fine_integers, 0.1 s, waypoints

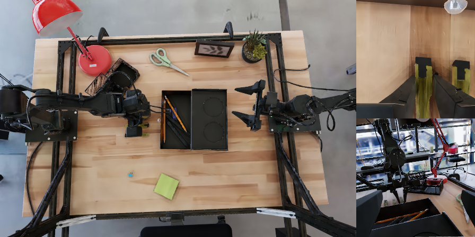R 32 -223 203, 24 97 4, 96 -24 -11, 80. L 30 126 16, 0 -37 -93, -100 0 0, 16. Camera -155 -13 970, 17 -1 -98, -4 -100 0
3227,-22254,20273,-13908,-9613,-13283,7980,2996,12574,1594,20195,-20105,3827,1592

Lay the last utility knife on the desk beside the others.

3214,-22245,20247,-13920,-9633,-13278,7980,3014,12608,1550,20331,-20029,3734,2828
